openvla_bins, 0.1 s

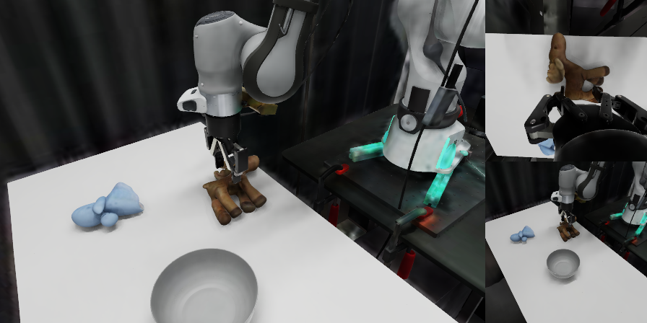R -34 27 763, 5 82 57, 57 45 -69, 71. Camera 519, -5 -83 -56

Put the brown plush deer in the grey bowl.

128 130 129 128 128 128 209
